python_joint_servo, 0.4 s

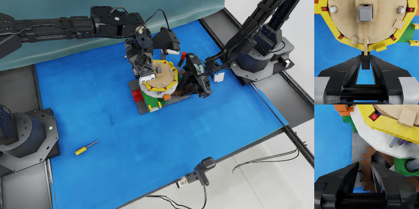R joints 9 6 61 19 -24 -9, -26 -118 30, 2 70 -71, 100 -4 0, 20. L joints 3 18 -2 2 74 4, 35 33 148, 4 0 -100, -100 1 -4, 13. Camera -331 135 646, 42 -20 -89, -39 -92 2
right.servo_j([0.151, 0.100, 1.067, 0.323, -0.424, -0.152])
right.gripper.move(0.020)
left.servo_j([0.060, 0.307, -0.042, 0.034, 1.292, 0.065])
left.gripper.move(0.013)

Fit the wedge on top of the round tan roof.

right.gripper.move(0.000)
left.servo_j([0.058, 0.329, -0.076, 0.033, 1.305, 0.066])
left.gripper.move(0.000)
